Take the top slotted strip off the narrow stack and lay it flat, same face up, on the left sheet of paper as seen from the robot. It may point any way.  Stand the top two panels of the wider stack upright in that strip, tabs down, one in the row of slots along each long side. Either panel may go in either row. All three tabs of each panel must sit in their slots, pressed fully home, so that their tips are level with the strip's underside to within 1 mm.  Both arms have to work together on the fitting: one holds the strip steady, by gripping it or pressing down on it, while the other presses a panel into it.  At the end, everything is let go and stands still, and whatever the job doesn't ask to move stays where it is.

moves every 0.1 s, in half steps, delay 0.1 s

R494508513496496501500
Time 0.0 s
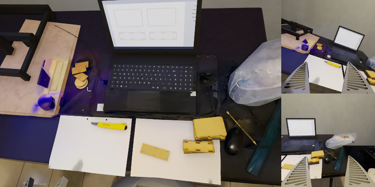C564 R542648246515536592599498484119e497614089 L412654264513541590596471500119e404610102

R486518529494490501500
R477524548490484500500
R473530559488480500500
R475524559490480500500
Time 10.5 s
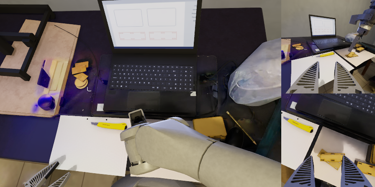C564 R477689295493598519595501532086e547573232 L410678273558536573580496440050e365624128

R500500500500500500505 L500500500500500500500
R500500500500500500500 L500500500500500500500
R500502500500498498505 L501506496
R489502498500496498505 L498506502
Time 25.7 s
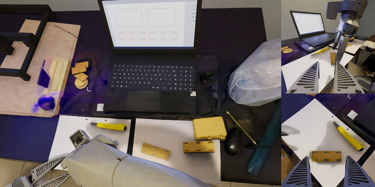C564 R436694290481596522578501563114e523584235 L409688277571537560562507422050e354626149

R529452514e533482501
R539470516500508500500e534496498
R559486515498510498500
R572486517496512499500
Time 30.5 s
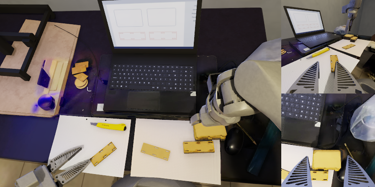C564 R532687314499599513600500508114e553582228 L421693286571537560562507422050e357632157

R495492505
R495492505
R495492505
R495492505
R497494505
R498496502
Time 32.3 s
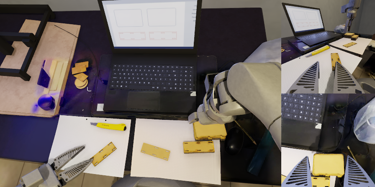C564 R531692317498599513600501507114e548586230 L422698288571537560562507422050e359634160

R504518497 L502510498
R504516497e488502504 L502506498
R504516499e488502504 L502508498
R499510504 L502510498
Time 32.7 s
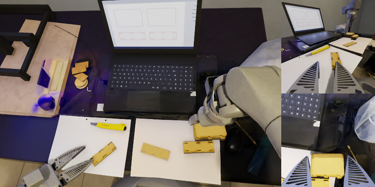C564 R532695316498599513600501507114e548586230 L422699288571537560562507422050e359634161

R497504505 L502510498
R500504500 L501508496
R502504498 L501508494
R502504498 L501508494
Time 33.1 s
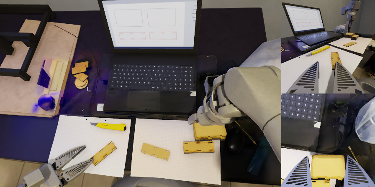C564 R531695317498599513600501507114e547586230 L422699288571536560562507422050e359635161

R504504497 L501508494
R504504497 L501508494
R502504498 L501508496
R502504498e490500504 L501508496
R502504498 L501508494
L501508494
L501508494
L501508494
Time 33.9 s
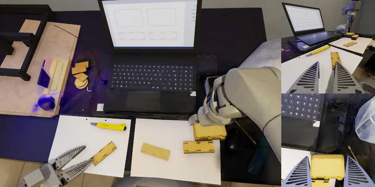C564 R531696316498599513600501507113e547587230 L422699288571536560562507422050e359635161

R498502500498498500495e490502504 L501508494
R500500500498500500495e490502504 L501508494
R502498502500500498492 L501508494
R504498499500500498492 L501508494
R498498498500500500492 L501508494
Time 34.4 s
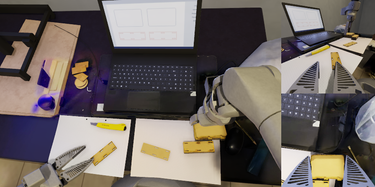C564 R532696316499599512600500508101e546587230 L422699288571536560562507422050e359635161

R498498500500500500492 L501508494
R498498502500500502492 L501508494
R498498502500500502492 L501508494
R500498500500500500495 L501508494
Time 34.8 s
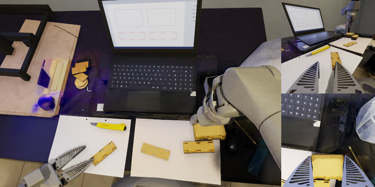C564 R531696316498599513600501508099e546587230 L422699288571536560562507422050e359635161

R502500500500500500506 L501508494
L501508494
L501508494
L501508494
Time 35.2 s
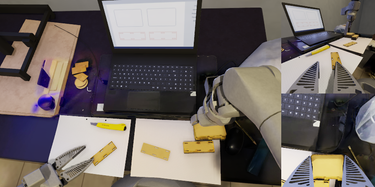C564 R531696316498599513600501508099e546587230 L422699288571536560562507422050e359635161

L501508494
L501508494
L501508494
L501508494
L501508494
R500498498 L501508494
L501508494
R500492498 L501508494
R500486500 L501508494
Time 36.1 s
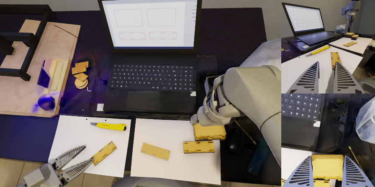C564 R531696316498599513600501508099e548585230 L422699288571536560562507422050e359635161

R491470497508500501500 L501508494
R485458492514498500500e586452466 L501508494
R467444485523494504500 L501508494
R450438480527490506500 L501508494
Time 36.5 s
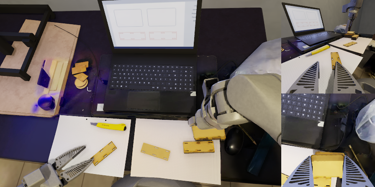C564 R527690314498598520599500511099e559580224 L422699288571536560562507422050e359635161

R431436473532488509500 L501508494
R426436471534486509500 L501508494
R428438469534484509500 L501508494
R426438470534484507500e552516435 L501508494
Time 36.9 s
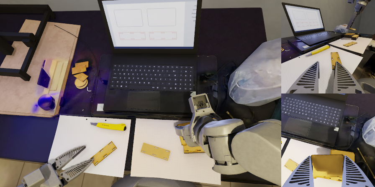C564 R512678307489591541597502523098e575576211 L422699288571536560562507422050e359635161

R426442470534486507500e543526440 L501508494
R425456460532486509500 L501508494
R426472468530486509500 L501508494
R429488475528488510500 L501508494
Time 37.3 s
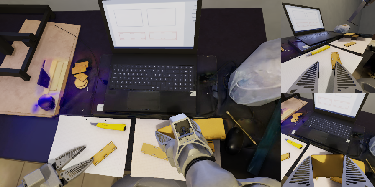C564 R496665302479577560594499534098e582580202 L422699288571536560562507422050e359635161

R456504481515494508500 L501508494
R455516483516494510500 L501508494
R442518495524492510500 L501508494
R453526485514494510500 L501508494
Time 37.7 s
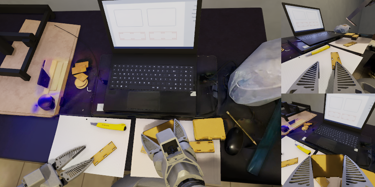C564 R485665300470563571592499540098e583589197 L422699288571536560562507422050e359635161

R449526486516494510500e492554489 L501508494
R436520492524490510500e486568488 L501508494
R453524487513494508500 L501508494
R454526489516494510500 L501508494
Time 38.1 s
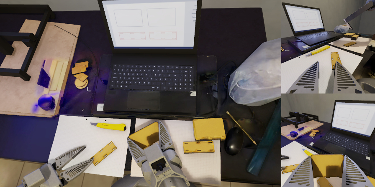C564 R475667298463553576589499545098e581598196 L422699288571536560562507422050e359635161

R439514502526492512500 L501508494
R456528489513494508500 L501508494
R451528488513494508500 L501508494
R439520496526492510500e462574492 L501508494
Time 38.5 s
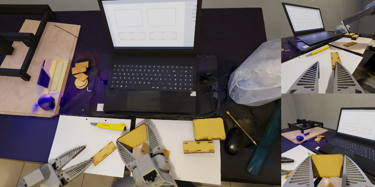C564 R465667299455538581587496550098e577608196 L422699288571536560562507422050e359635161

R454526491516494510500e469564487 L501508494
R453530487514494510500 L501508494
R436518494524490510500 L501508494
R450518492516492510500 L501508494
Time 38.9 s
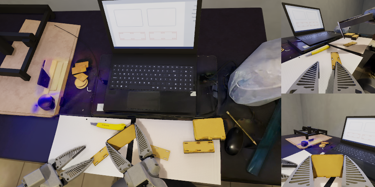C564 R454670297448520583584493554098e568621194 L422699288571536560562507422050e359635161

R448518492516492510500 L501508494
R435514496526490512500e430576481 L501508494
R448518492518494509500e444562481 L501508494
R458536478507494507500 L501508494
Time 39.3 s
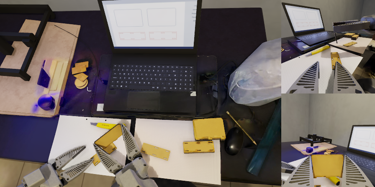C564 R445673296443505582581490558098e558631193 L422699288571536560562507422050e359635161

R459528482510492509500 L501508494
R459528484511492508500 L501508494
R474518488507496505500 L501508494
R480516489503498504500 L501508494
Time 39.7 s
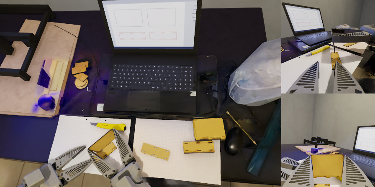C564 R439677294439498580579489560098e549638190 L422699288571536560562507422050e359635161

R482514491503498504500 L501508494
R482516489503496504500 L501508494
R484512488 L501508494
R489510492503498504500 L501508494
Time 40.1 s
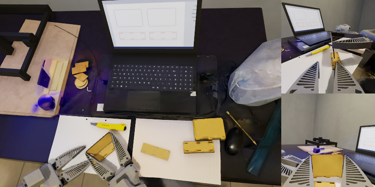C564 R436680292438497578578489561098e545641189 L422699288571536560562507422050e359635161

R489508494e477516485 L501508494
R491506493 L501508494
R492508491 L501508494
R495510495 L501508494
